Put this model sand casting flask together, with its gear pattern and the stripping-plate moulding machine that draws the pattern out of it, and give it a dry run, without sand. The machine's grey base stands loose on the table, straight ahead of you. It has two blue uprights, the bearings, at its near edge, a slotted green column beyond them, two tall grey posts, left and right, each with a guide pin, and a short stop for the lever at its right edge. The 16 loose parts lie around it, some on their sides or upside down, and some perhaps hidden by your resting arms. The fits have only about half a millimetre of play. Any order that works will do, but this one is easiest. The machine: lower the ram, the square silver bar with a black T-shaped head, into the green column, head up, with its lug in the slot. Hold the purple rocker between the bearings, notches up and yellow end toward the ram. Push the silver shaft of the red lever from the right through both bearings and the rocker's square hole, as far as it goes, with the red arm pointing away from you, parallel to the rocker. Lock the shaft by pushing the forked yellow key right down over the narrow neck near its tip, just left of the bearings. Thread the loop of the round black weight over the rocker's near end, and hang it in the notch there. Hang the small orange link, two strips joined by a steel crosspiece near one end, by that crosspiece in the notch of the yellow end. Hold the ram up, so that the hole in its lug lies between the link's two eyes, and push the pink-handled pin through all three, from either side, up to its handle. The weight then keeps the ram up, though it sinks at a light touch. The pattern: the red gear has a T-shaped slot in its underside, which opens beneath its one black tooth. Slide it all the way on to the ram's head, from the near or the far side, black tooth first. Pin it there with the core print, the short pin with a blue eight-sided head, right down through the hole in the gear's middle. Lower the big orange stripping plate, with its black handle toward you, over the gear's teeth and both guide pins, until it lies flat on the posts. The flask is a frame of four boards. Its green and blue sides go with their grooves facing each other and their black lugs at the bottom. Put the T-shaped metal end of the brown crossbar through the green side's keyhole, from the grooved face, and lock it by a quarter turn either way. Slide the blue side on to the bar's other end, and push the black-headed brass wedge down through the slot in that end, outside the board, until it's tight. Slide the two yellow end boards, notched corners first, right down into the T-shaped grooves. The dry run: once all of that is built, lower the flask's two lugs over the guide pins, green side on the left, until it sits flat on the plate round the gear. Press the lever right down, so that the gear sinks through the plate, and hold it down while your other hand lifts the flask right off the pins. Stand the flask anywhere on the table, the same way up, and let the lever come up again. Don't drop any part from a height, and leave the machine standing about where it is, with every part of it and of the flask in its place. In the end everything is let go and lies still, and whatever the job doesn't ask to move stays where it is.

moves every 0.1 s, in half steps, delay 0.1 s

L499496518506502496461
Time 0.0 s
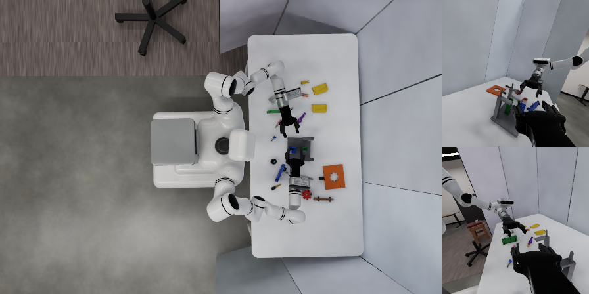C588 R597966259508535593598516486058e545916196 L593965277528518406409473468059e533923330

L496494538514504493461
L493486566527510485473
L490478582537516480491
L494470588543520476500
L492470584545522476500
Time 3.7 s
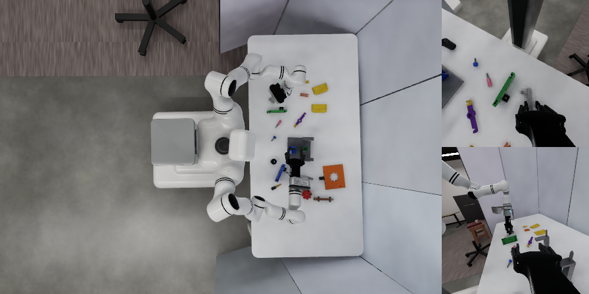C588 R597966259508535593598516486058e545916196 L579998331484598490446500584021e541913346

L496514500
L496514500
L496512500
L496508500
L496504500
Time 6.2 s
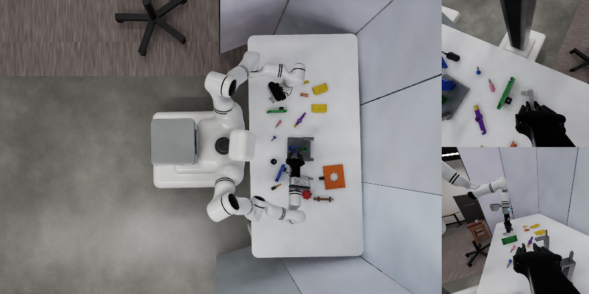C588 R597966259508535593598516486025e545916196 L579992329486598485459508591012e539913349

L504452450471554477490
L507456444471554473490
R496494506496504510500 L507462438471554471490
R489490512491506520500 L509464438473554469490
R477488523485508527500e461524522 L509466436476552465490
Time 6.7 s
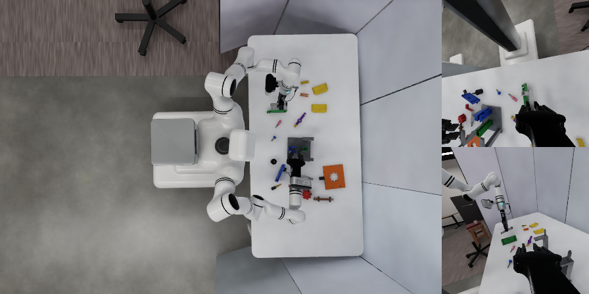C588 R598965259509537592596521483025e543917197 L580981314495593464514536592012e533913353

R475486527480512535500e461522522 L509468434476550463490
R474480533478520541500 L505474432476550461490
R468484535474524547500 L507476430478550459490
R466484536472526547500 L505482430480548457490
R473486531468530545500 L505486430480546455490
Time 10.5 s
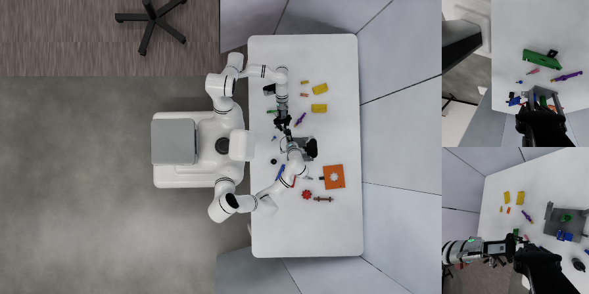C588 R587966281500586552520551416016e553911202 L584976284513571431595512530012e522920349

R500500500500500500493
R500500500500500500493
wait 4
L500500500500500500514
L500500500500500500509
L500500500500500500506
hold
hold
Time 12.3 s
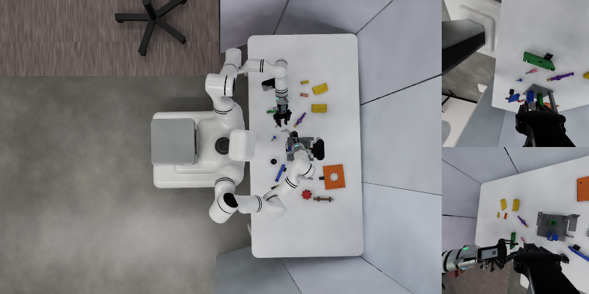C588 R596951273505592540513539409016e563899203 L583968290514570430589521540020e519918352

R568420453467514484490 L503492516484444547500
R570450449463518482490 L507494512482440549500
R560514453463518482490 L510498508478442549500
R552564462465518482490 L510502508478442551500
R527580479474514489490 L510504506476444553500
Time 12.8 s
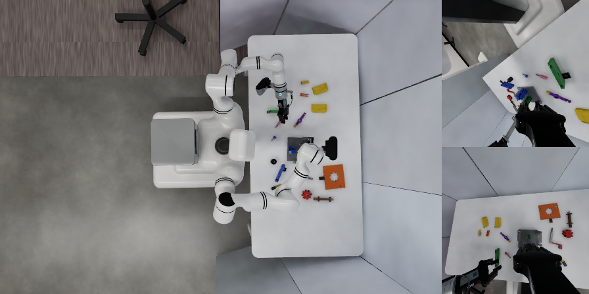C588 R612944262522597510502510400016e571883210 L585967294521566428544560567020e516919351

R510568498486506491490 L512506507476444553500
R502552502494502498490 L512508505474444553500
R496540502 L512508503474446553500
R498518502 L514510503471446555500
R496508502 L516512501470446553500
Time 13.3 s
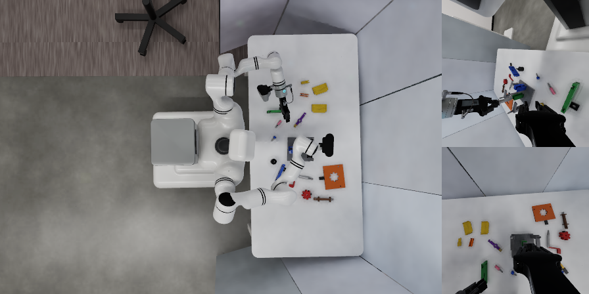C588 R614959260526597499497500400016e568888215 L589968295528560425466579550020e514922347

L516514501470448553500
L516514501469448555500
L516514499467450555500
Re506488494 L516516495465452554500
Re506486494 L516518495463452556500
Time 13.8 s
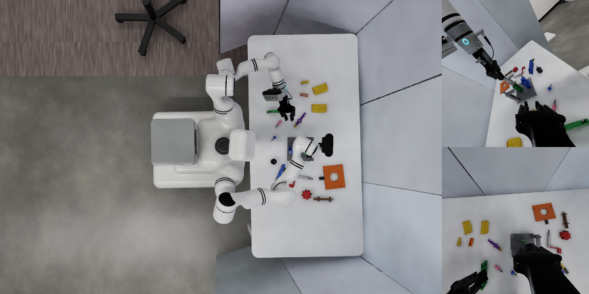C588 R614960260526597499497500400016e568888215 L593972295535553423416554499020e514924342

R504494500 L518518493463452554500
L516520491466456552500e498502494
L515522487466462548500e500500498
L508520492476472535500
L506516494485482521500
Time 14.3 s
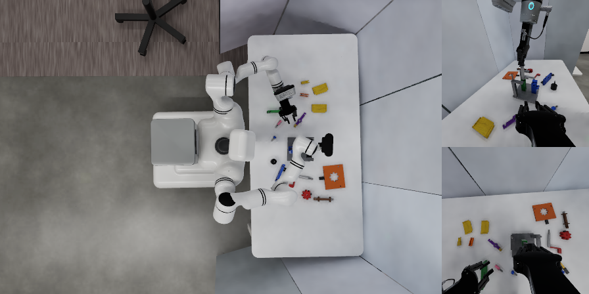C588 R614959260526597499497500400016e569887214 L596977293541548422410506456020e514925340

L504508494492492510500
hold
L502498498
hold
hold
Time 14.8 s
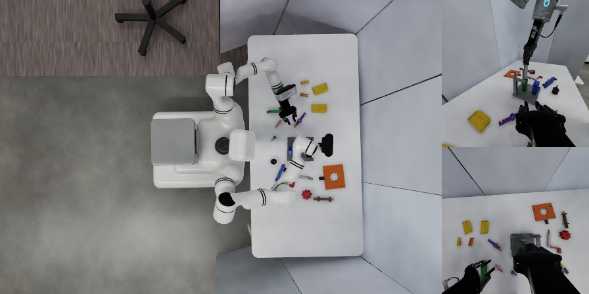C588 R614959260526597499497500400016e569887214 L597978293542547422412500453020e514925339

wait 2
R500500500498500498490
R502502500
R500506500
R498512500
R498512500
R498512500
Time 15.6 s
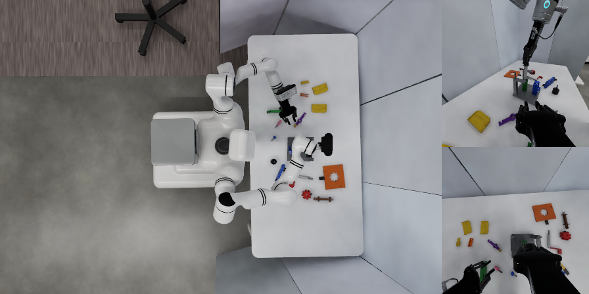C588 R614960260527596499497499400016e569887214 L597978293542546422412500453020e514925339

R498512498
R498514498e502494500
R500514500e504492500
R500512500
R500512500
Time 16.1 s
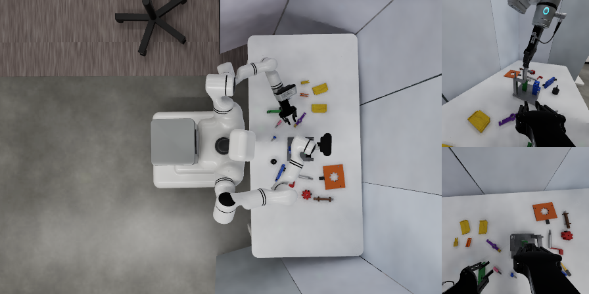C588 R614963260527596498498499400016e569887214 L597978293542546422412500453020e514925339

R500514500
R498516500
R498516500
R500516500
R500516500e502494502
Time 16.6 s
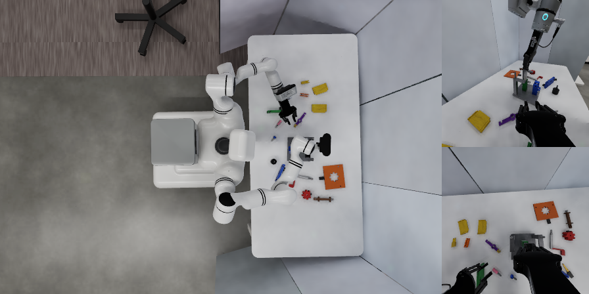C588 R614966260527596499497499400016e568888214 L597978293542546422412500453020e514925339

R500514500e502494502
R500512500
R500514500
R498516500
R498516500
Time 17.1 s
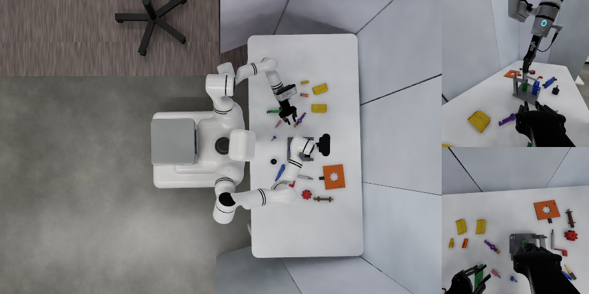C588 R614969260527596499497499400016e568888214 L597978293542546422412500453020e514925339

R500516500
R498516500e502496504
R498516500e502494504
R498512500
R498512500
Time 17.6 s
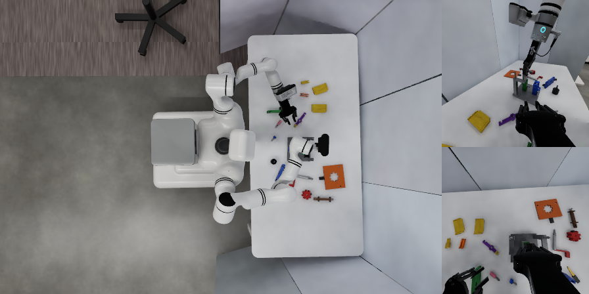C588 R614973260527596499497499400016e568889214 L597978293542546422412500453020e514925339

R498516500
R498516500
R498516500
R498516500
R498516500
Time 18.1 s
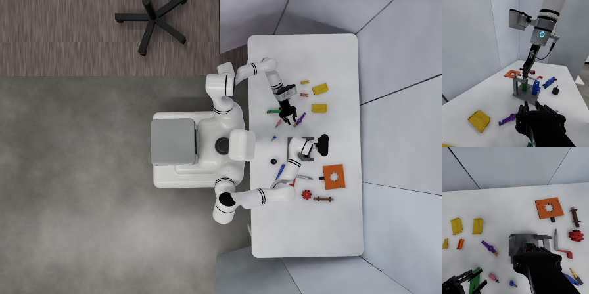C588 R614976260527596499497499400016e568889215 L597978293542546422412500453020e514925339

R498512500e502492506
R498510500e504490506
R498506500
R498504500
hold
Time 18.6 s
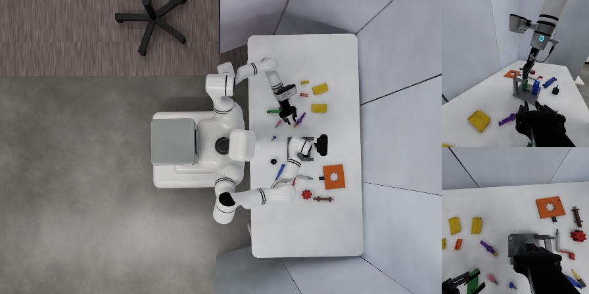C588 R614978260527596499497499400016e568889215 L597978293542546422412500453020e514925339

hold
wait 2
R498502500498502500514
R498502500498502500509
R498502500500500500505
hold
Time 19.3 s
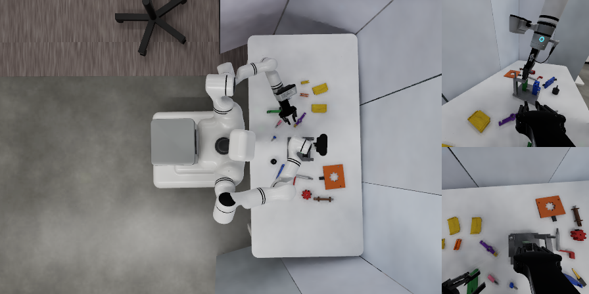C588 R614978260527596498497499400024e568889216 L597978293542546422412500453020e514925339

R502498498
hold
R502482500 L497492514
R502464500 L495484526502500500500
R494452504502492500500 L490482550504500502500
R486448507502482502500 L485480565504500502500
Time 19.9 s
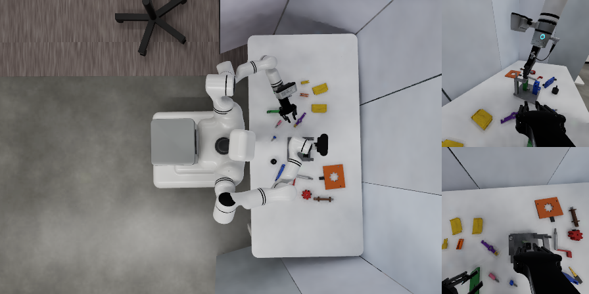C588 R613972261527596499499499400024e569887214 L596975297542547422412500453020e514924341

R449460516500462510500 L490494554504500502500
R419470526499444516500 L495508532504500504500
R398486537501438520500 L497508512
R398494539501438520500
R400508547507436518500
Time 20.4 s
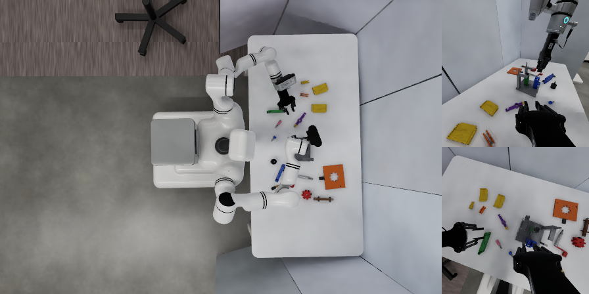C588 R596966267514599508542501409024e570885209 L594975305541550424412499452020e514922346

R403520556513436515500
R443542557524452501500 Le498496510
R479558559535466490500 Le496496510
R522562545533486477500
R544558536533502471500
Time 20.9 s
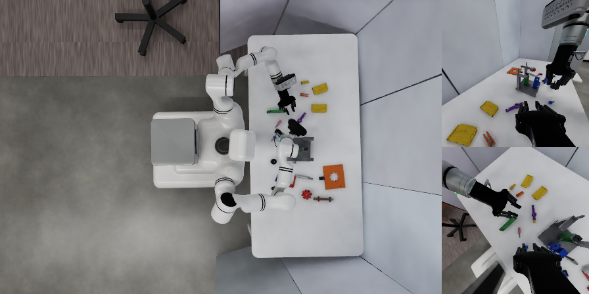C588 R584977282510594532578513439024e565895203 L595975305541550424412500453020e514922347

R559554529532506467500
R561554525528510465500
R557554523524510467500
R551552522521506469500
R533542520515502477500
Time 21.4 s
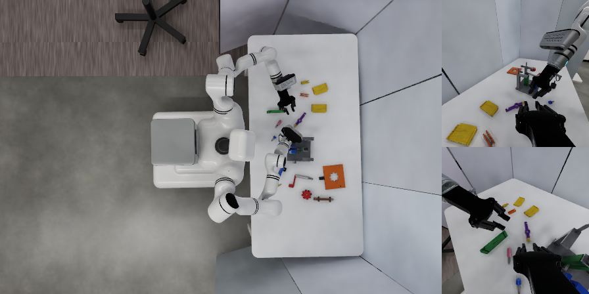C588 R601990287540576551577502436024e553910197 L594975305541550424412500452020e514922347

R515532517509498484500
R503514514506498492500
R498504506
R498498506
hold
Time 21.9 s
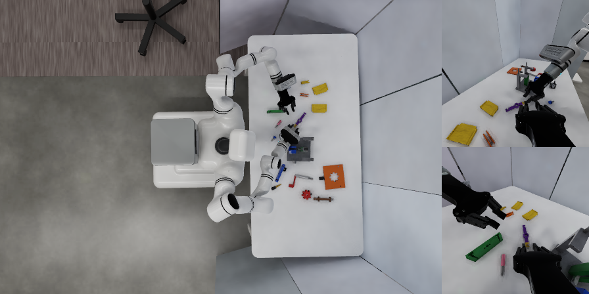C588 R603995289545571554577499437024e547915199 L594975305541550424412500452020e514922347

hold
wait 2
R508500510500498502500
R515500519498496504500
R513496519
R507504512
